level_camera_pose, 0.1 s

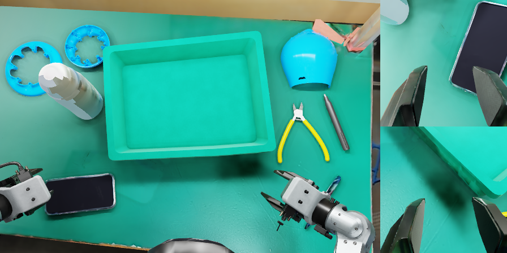R 134 750 32, -67 57 47, 55 -3 83, 45. L -334 751 36, 32 85 42, 39 29 -88, 45. Camera 865, -4 98 20, 100 4 0
R534687258433557547555497583045 L417688259532585542539529412045

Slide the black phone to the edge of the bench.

R531689257433560543551496586045 L415688260527588539531530410045
